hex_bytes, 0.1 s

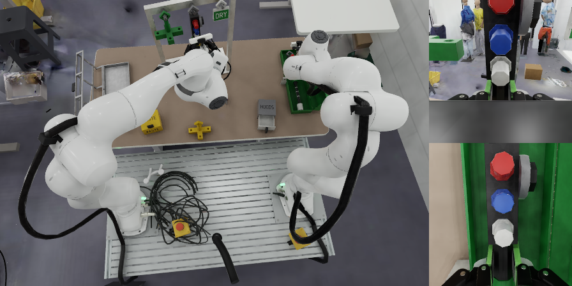R 406 1097 778, 1 98 18, 100 -2 6, 25. L -82 804 746, -25 16 95, 97 -1 26, 25. Camera 1127, -1 94 34, 100 1 0

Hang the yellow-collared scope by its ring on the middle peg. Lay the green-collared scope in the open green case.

8007FC810800800800FFE8037FF827800800800FFD
